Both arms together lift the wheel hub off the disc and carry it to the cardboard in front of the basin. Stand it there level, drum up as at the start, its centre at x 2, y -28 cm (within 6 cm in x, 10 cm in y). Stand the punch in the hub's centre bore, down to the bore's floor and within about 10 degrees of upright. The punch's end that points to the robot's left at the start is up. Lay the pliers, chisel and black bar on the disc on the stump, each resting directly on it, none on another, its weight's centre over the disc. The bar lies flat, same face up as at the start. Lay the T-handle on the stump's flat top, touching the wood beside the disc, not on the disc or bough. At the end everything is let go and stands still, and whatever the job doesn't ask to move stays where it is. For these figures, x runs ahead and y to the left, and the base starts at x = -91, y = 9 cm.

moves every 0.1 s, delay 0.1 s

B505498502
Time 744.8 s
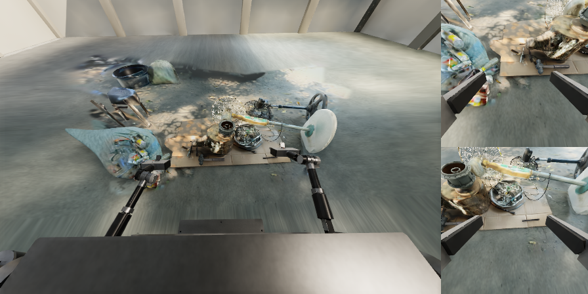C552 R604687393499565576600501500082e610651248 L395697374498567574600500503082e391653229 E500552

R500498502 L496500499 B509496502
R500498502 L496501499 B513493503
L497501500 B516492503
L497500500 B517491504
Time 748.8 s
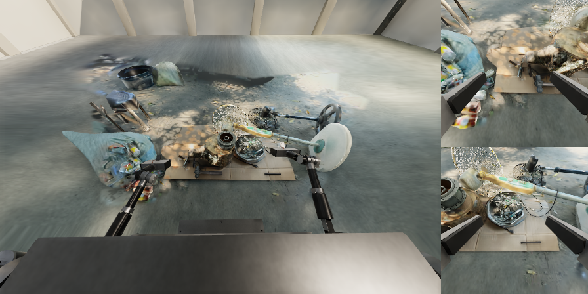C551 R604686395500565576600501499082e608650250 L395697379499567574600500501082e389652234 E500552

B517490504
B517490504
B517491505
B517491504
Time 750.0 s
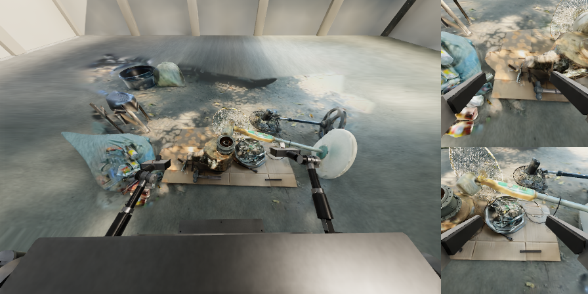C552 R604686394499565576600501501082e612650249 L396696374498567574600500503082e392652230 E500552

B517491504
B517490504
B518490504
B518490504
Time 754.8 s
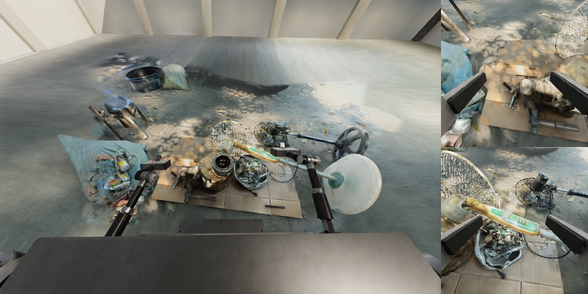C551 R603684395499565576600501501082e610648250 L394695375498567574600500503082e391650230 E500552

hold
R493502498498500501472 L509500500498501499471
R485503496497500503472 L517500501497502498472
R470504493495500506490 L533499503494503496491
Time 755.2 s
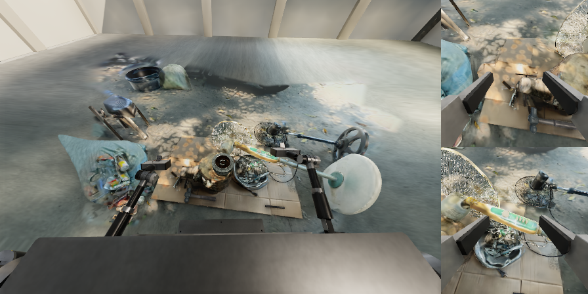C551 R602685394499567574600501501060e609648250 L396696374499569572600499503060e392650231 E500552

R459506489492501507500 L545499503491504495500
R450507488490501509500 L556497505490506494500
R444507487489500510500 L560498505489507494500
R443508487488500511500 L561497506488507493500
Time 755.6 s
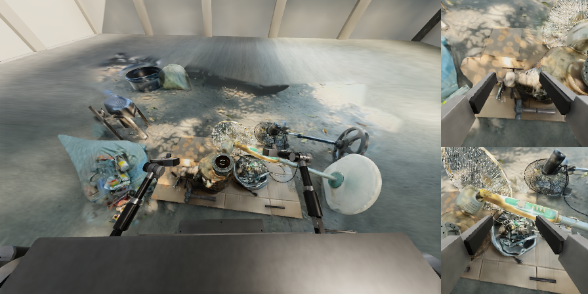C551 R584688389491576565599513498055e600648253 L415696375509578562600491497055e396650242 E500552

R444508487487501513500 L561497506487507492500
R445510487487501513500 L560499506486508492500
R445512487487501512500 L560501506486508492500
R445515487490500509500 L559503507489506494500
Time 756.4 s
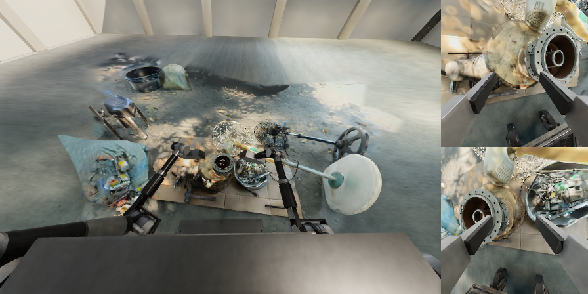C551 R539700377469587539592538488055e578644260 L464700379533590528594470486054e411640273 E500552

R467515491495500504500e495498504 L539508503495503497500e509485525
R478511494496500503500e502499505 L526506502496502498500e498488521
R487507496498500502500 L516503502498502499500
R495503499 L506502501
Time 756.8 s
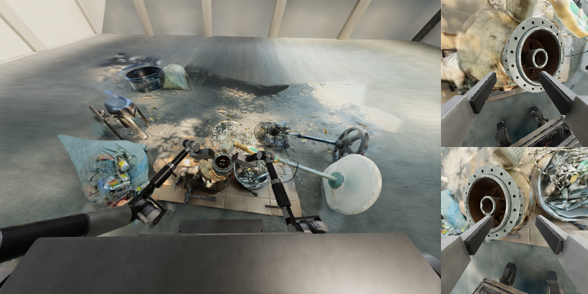C551 R526706373464587533590542486055e574643261 L479703380538590521592464484054e415635282 E500552

R498501500
hold
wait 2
R497507505 L503508505
R494514510 L505515510
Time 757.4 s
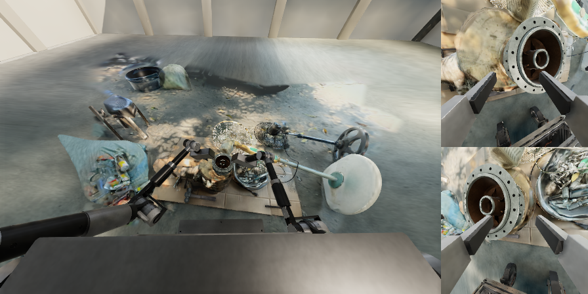C551 R526708374464587533589542485055e574643262 L480705381538590521592464484054e416633284 E500552

R492519513 L507520512
R491522515 L509523513e502483522
R490521513e504493520 L510522510e502483522
R491519510e505494519 L507520508
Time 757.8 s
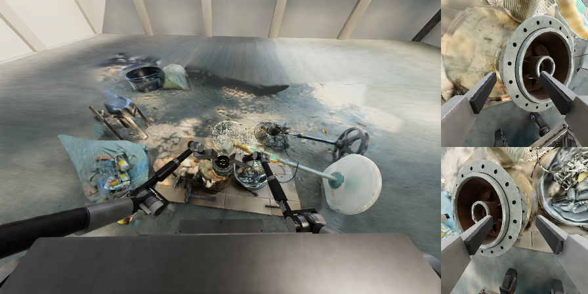C551 R522715378464587533589543485055e574641267 L484713385539590520592464484054e418628290 E500552

R494516507 L506516505
R495513506 L506512503
R497507503 L503507502
L501501501e497497505
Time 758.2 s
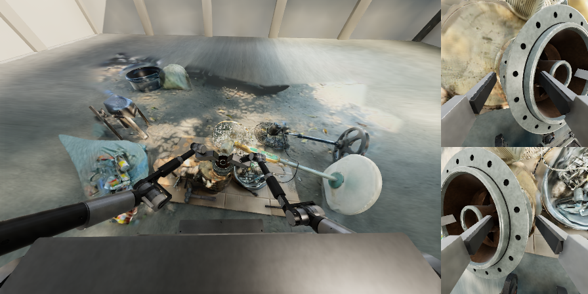C551 R520722381464587533589543484055e574639273 L486720387538590520592465484054e421623295 E500552

Le495499503
hold
hold
R500500500500500500460 L500501500500500500460
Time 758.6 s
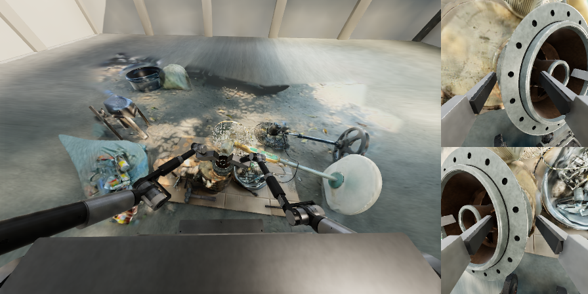C551 R520722381464587533589543484055e574638273 L487720387539590520592464484054e421622296 E500552

R500500500500500500460 L500500500500500500460
R500500500499500500469 L499500501500500501470
R500500500500500500470 L500500500500500500470
R500499500500500500470 L500500500500499500470
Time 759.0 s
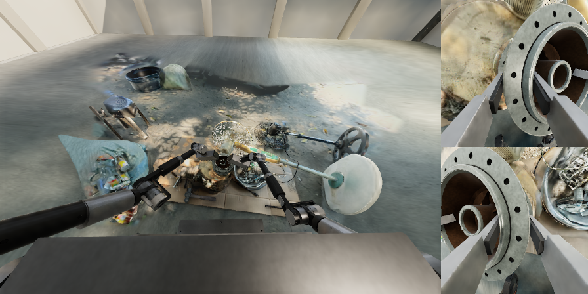C551 R520722381464587533589543484031e574638273 L486720387539590520592464484031e421622296 E500552

hold
hold
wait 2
R500494500 L500493500
R500487500 L500487500
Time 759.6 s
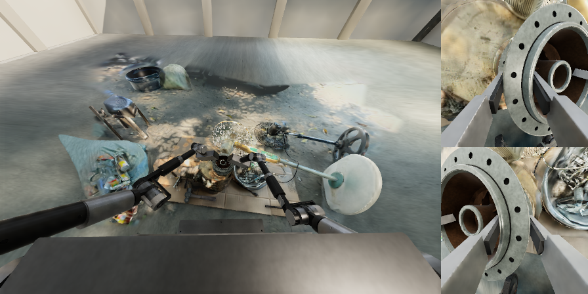C551 R520722381464588532589542484031e574639273 L486720387538590520592464485031e420623296 E500552

R503480497 L503481497
R506475495 L507476495
R512482488 L512483487e487510493
R517490482e516513479 L517490481e488510492
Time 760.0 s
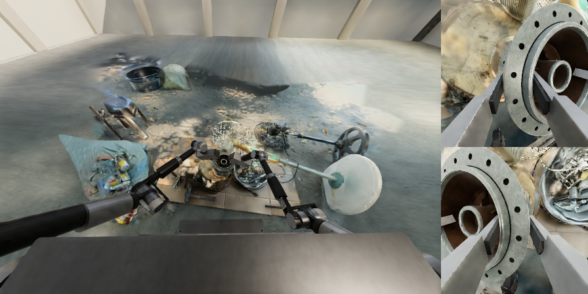C551 R523713378465588532589542484031e577641267 L489711384538590520592464485031e418627292 E500552

R524497472e522516470 L523497472
R530501466 L529501465
R533503462 L532503462
R534504461 L533504461
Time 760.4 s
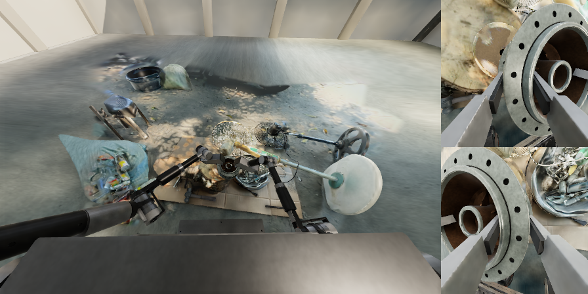C551 R532713366464588532589542483031e583646256 L499711372538590520592465485031e417631286 E500552

R534504461501499499490 L533504461e502511485
R534503461 L533504460500501499490e502509487
R533507461 L532507462
R532512462500499499490 L532511462
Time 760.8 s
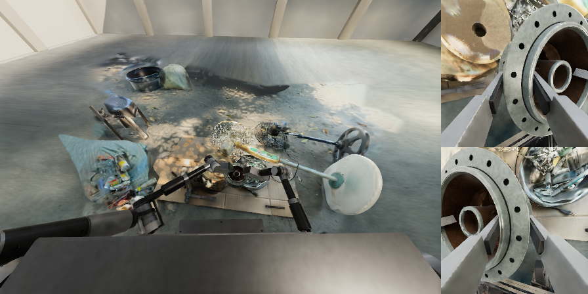C551 R547714350465588532589542484031e593650239 L513713356538590520592464486031e420636279 E500552

R531520464 L530520464
R529527466 L528527466
R524534471 L523534472
R520539475 L519539476
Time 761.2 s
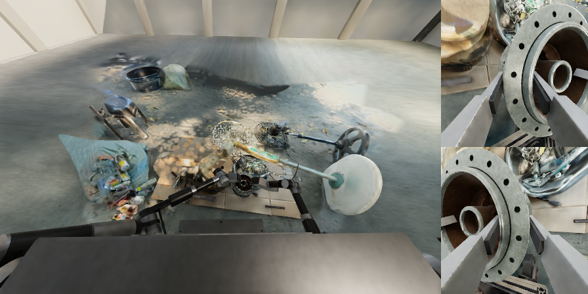C551 R559723336465588532589542484031e601651225 L525722342539590520592464486031e428638272 E500552

R514536482 L513536483
R509532487 L510530488
R506522493 L506521494
R504514495 L503514496
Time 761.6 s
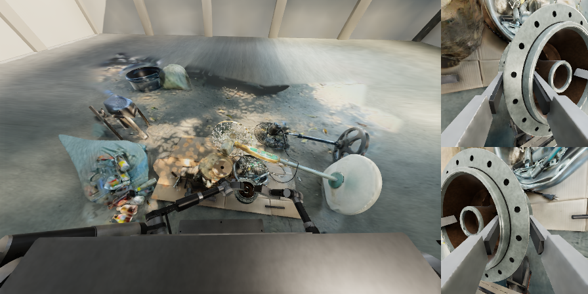C551 R564738329465588532589542483031e604650220 L531737335539590519592464486031e435637269 E500552

R502506498 L501506499
hold
hold
hold
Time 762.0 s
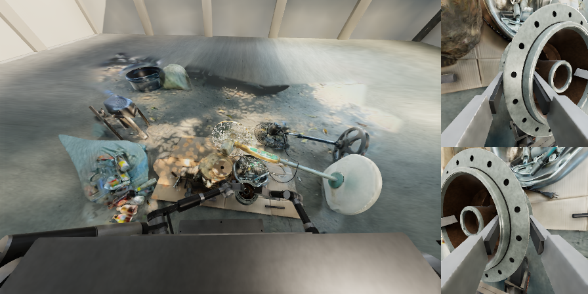C551 R565740329465588532589542483031e604651220 L531739334539590519592464485031e436637269 E500552

hold
R500506501e499507500 L500507501e499508500
R499513501e499514500 L501513501e499515500
R499517500e499517500 L500517501e499518500
R500517500e500517499 L500517501e499517500
R500517501e500517500 L500517501e499517500
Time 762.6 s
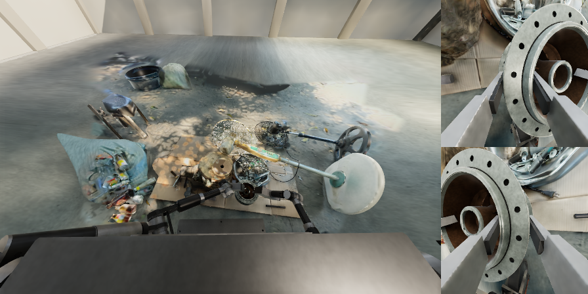C552 R563745329465588532589542482031e602655220 L530744335539590519592464485031e435642271 E500552

R500517501e500517500 L500517502e499518500
R500517500e500517500 L500517501e499518499
R501518500e500517500 L501517501e499518499
R500517500e500517500 L500517501e499518500
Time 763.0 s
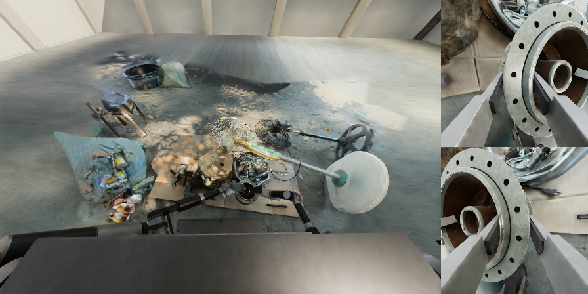C552 R565743327465588532589542483031e603654217 L531742333539590519592464485031e436640269 E500552

R500517501e500517500 L500517501e499518500
R500517501e500517500 L500517501e499517499
R500517501e500517500 L501516501e499517499
R500517501e500517500 L500517502e499518500
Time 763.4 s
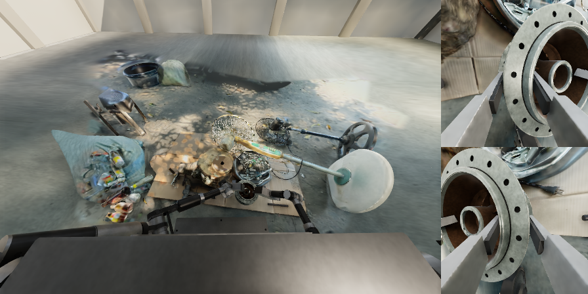C552 R566741328465588532589542483031e604652219 L532740334539590519592464485031e437638270 E500552

R500517500e500517500 L500517501e499518500
R500517500e500517500 L500517501e499518499
R500517500e500517500 L500517501e499518499
R500517501e500517500 L500517501e499518500
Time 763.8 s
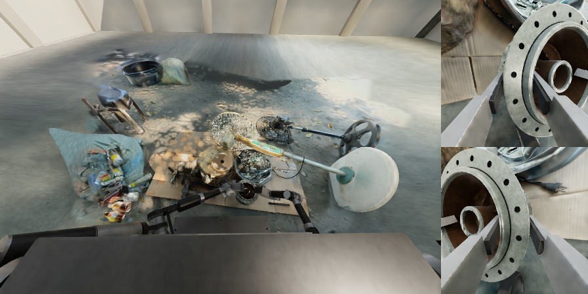C551 R566743328465588532589542483031e605653219 L532742334539590519592464485031e437640269 E500552

R500517501e500517500 L500517501e499517500
R500517500e501517500 L500517501e499517500
R500517500e501517500 L500517501e499518500
R500511501e500511500 L500511502e499512499
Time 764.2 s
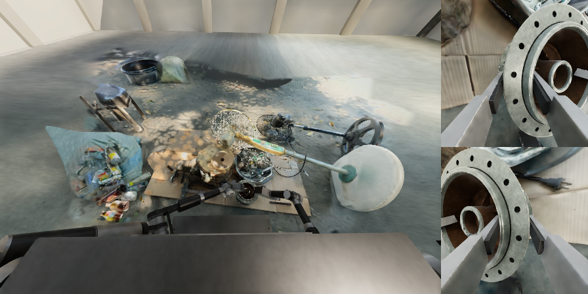C552 R562743329465588532589542482031e600653219 L529742335539590519592464484031e433640271 E500552

R500505501e500505500 L501505501e500506499
R499502500e500503500 L500502501e499503499
R500502500e500503499 L500502501e498505500
R500502501e500504499 L500501501e497506500
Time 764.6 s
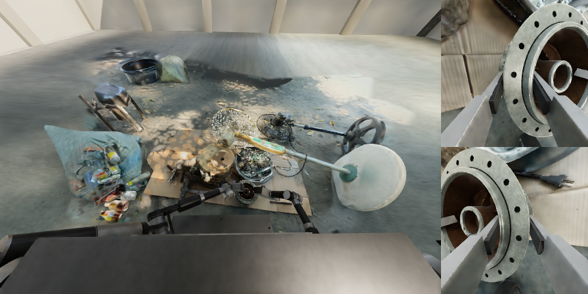C552 R570741331465588532589542483031e609651221 L536740337539590519592464485031e442637272 E500552

R500502501e500503500 L500502501e498504500
R500502500e500502500 L500502502e499503500
R500502500e500503499 L500502502e499504499
R500502501e500504500 L500502501e498506499
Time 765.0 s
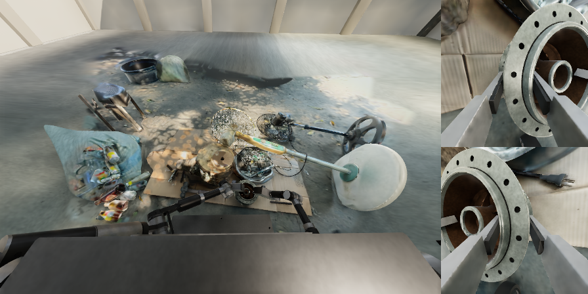C552 R565742329465588532589542483031e604651219 L532740334539590519592464485031e437638270 E500552

R500502501e500504500 L501502501e498504499
R500502501e500503500 L500501501e498504500
R500502500e500504499 L500501501e498505499
R500502500e500503499 L501502501e499504499
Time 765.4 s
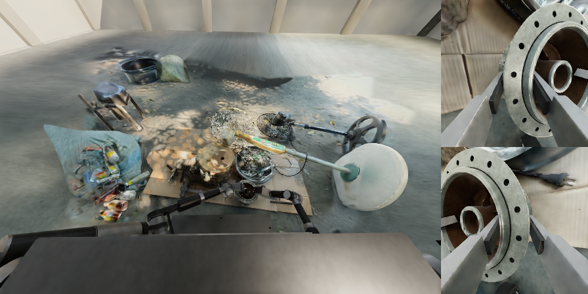C552 R565741329465588532589542483031e604651219 L532740334539590519592464485031e437638270 E500552

R500502500e500502500 L501502501e499503500
R500502501e500503500 L500502501e498504500
R500502501e500503500 L500502501e499504500
Re500502500 Le499502499
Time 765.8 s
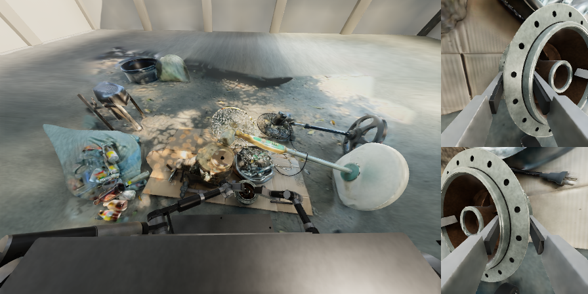C552 R564742327465588532589542483031e603652217 L531741333539590519592464485031e436639268 E500552

Re501501499 Le498502499
Re501501499 Le498502500
Re500501499 Le498502500
Re500501499 Le498503499
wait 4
R500501500 L500502501
R500503500 L500503501
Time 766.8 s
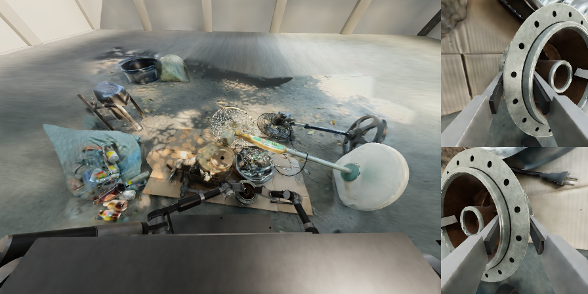C552 R564743327465588532589542483031e602652217 L531741333539590519592464485031e436639268 E500552

R500504500 L500504501
R500504501 L500504501
R500503501 L500503501
R500503500 L500503501
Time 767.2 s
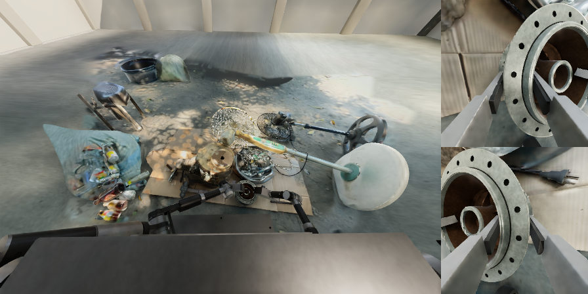C552 R564744327465588532589542483031e602652218 L531743333539590519592464485031e437638269 E500552

R500504500 L500503501
R499504500 L499504501
R500503501 L500503502
R500500500 L500500500
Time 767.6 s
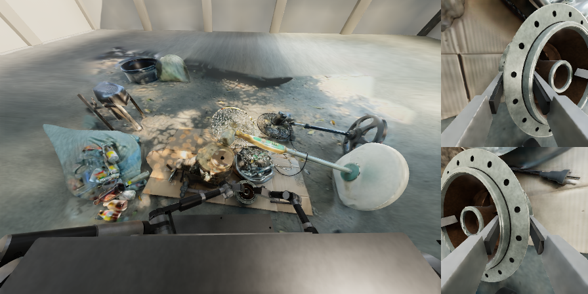C552 R564745328465588533589542483031e602652218 L531744333539590520592464485031e438638269 E500552

R500500500 L500500500
hold
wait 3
R500501500500500500524 L500500500500500500524
R500500500500500500524 L500500500500500500524
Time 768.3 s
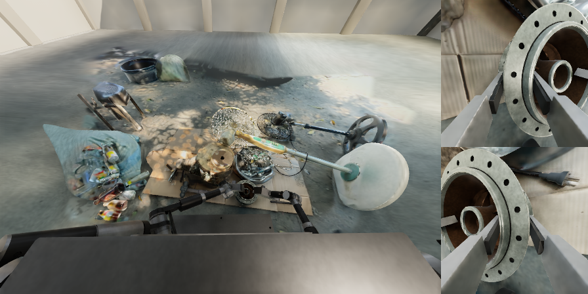C552 R565745328465588533590542484035e602653219 L531744334539590520592464485035e438638269 E500552

R500500500500501501514 L500500501500501500514
hold
hold
hold
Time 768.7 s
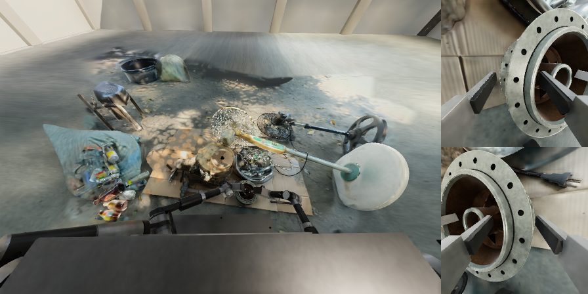C552 R564745328465587533589542485054e603652218 L531744334539590520592464485054e436639269 E500552

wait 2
R503492497 L496492498
R506484494 L492484496
R512477490 L481474495
R518473487 L470468493
R517481490499497498500 L456477497503500502500
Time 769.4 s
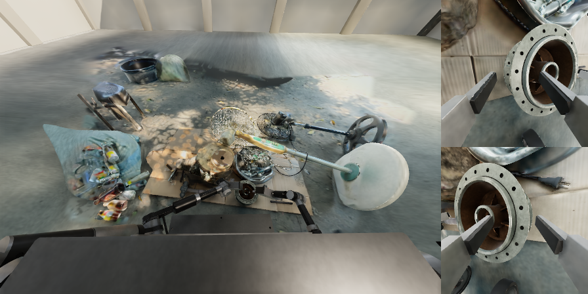C552 R567737326464587533589543485054e605652215 L526734333539590520592463485054e428643265 E500552

R514492493498494496500 L447487501505501505500
R513496496497487492500 L439496503505501506500
R513497497496480488500 L438498506505501504500e460511478
R515499499495477486500 L435501507504501504500e462509476
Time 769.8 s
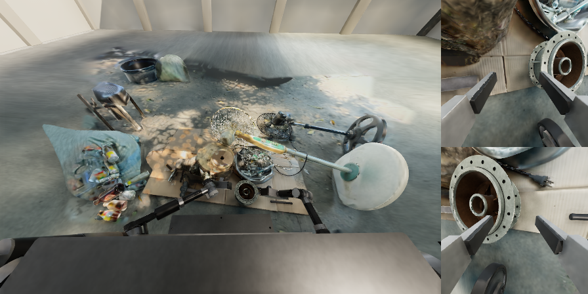C552 R573734321468592524594534496054e612651216 L504729334534590525593470481054e409649259 E500552

R517501499495475485500 L435502507503501504500
R519503499495474485500 L435502509504501505500
R520504499494474485500 L435503511505501505500e460500487
R520504499494474485500 L436504511505501505500e462498487
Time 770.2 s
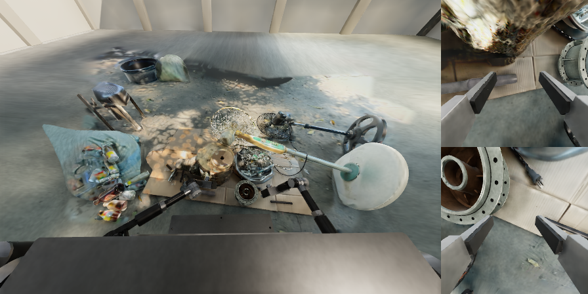C552 R580735320483598506594514531054e619651230 L477729337529591531595477478054e392650252 E500552

R520504500495474485500 L436504511504501505500
R520506499495474485500 L436504513504501505500
R520506499494474485500 L436505514504501505500
R519506499494474485500 L437505514504501505500
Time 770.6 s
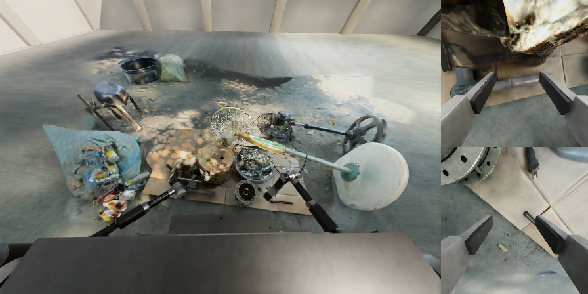C552 R589737318505600495576499565054e622650241 L450731342523590536596486475054e375648249 E500552

R519506499494474485500 L436505515504501504500
R519507498494474485500 L436506516504501504500
R519507499494475485500 L436506517504500505500e473489495
R515506499495478487500 L437506517504501505500e476489496
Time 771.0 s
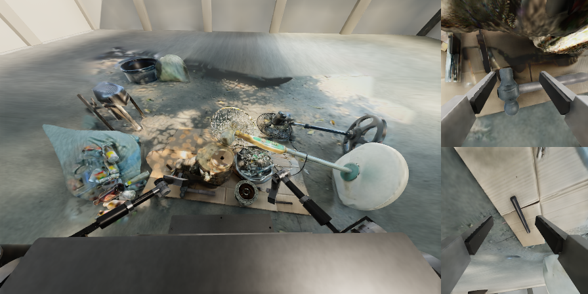C552 R598740317531595494544492589054e623649249 L424732349519589542596493472054e360643247 E500552

R512505499496482490500 L438507518504501504500
R509504499496484491500 L441507517504500504500
R506503499497485491500 L446506515503500504500
R505504499498490494500 L459506514503501503500
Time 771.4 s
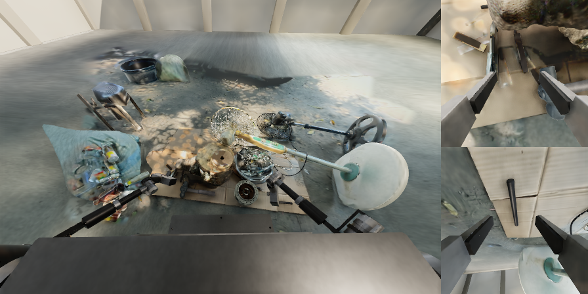C552 R603742317546589499517493598054e622648252 L400736355514588546596500471054e351638247 E500552

R505505499498494497500 L469507512502501503500
R507516500499497499500 L485515513
R510528499 L498522515
R508524498 L504519512
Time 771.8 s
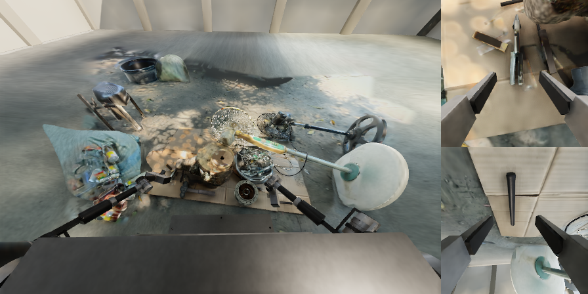C552 R606747317550587501509494599054e622648253 L388741361511587548596504471054e349635250 E500552

R504517499 L503514509
R501509500 L502508505
R500502500 L501502501
hold
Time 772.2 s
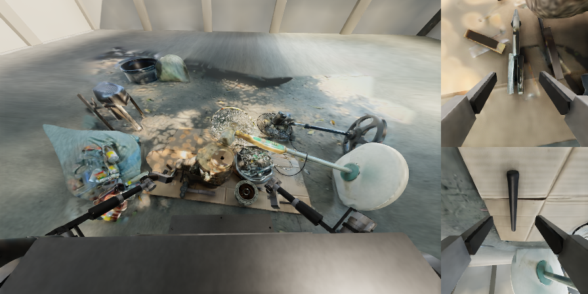C552 R608753316550586500509494599054e620649253 L389746364511587548596504471054e353637254 E500552

hold
hold
R501508500500500500486
R502516500500500501486
R502519499500500502495
